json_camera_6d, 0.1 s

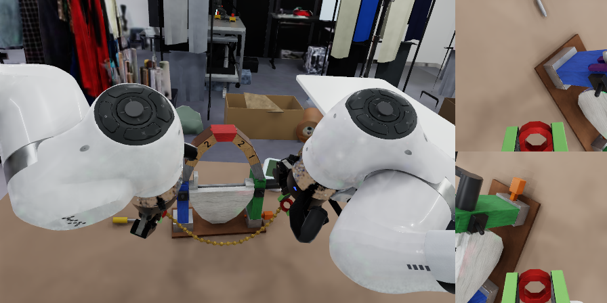R 122 104 639, -11 42 90, 45 83 -33, 27. L -128 110 603, -12 42 90, 33 -84 44, 27. Camera 593, 6 -87 -49
{"right": {"position": [0.122, 0.104, 0.639], "rotation": [0.884, -0.373, 0.282, 0.454, 0.829, -0.328], "gripper": 0.027}, "left": {"position": [-0.128, 0.110, 0.603], "rotation": [-0.937, -0.348, 0.039, 0.329, -0.838, 0.436], "gripper": 0.027}}

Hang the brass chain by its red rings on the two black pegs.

{"right": {"position": [0.119, 0.098, 0.645], "rotation": [0.819, -0.486, 0.305, 0.559, 0.796, -0.232], "gripper": 0.000}, "left": {"position": [-0.120, 0.103, 0.608], "rotation": [-0.892, -0.450, 0.048, 0.432, -0.815, 0.386], "gripper": 0.000}}
